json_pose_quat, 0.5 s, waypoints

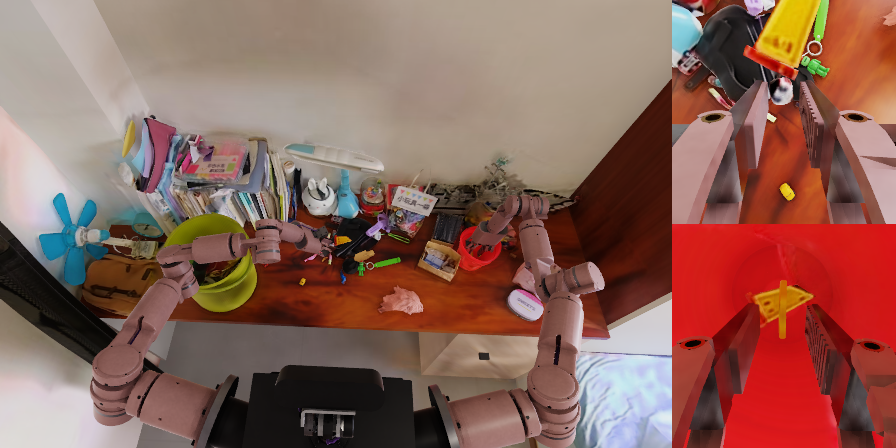R 570 -474 70, 7 1 -100, -10 -99 -2, 29. L 498 35 209, 31 -44 -84, -88 -47 -8, 20. Camera -101 -16 1301, 53 3 -85, 5 -100 0
{"right": {"position": [0.570, -0.474, 0.070], "rotation": [0.008, -0.998, 0.051, -0.036], "gripper": 0.029}, "left": {"position": [0.498, 0.035, 0.209], "rotation": [0.110, 0.819, -0.501, 0.258], "gripper": 0.020}}

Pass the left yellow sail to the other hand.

{"right": {"position": [0.566, -0.464, 0.140], "rotation": [0.105, -0.990, 0.079, -0.043], "gripper": 0.030}, "left": {"position": [0.499, 0.036, 0.209], "rotation": [0.109, 0.820, -0.500, 0.257], "gripper": 0.014}}
